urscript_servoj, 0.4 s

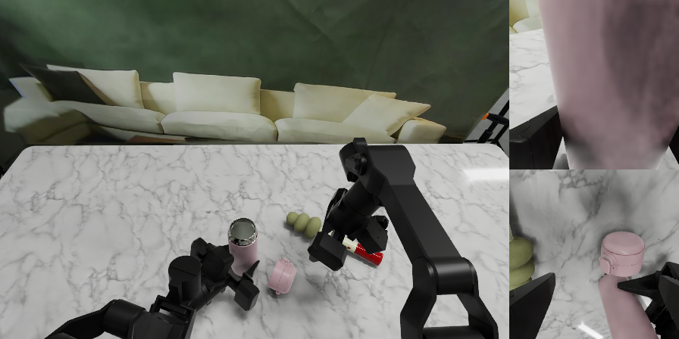R joints 2 121 115 -85 -20 122, 398 -148 143, -3 34 -94, -86 46 20, 79. L joints -19 119 38 64 22 6, 420 11 46, 72 -64 -26, -66 -75 -1, 61. Camera 83 -12 707, 68 0 -73, 0 -100 0
servoj([0.0397, 2.1082, 2.0066, -1.4905, -0.3436, 2.1258]) # right
rq_move(22) # right
servoj([-0.3271, 2.0725, 0.6702, 1.1207, 0.3834, 0.1133]) # left
rq_move(74) # left

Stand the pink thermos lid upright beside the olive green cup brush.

servoj([0.0602, 2.0701, 1.9929, -1.5172, -0.3962, 2.1465]) # right
rq_move(7) # right
rq_move(118) # left
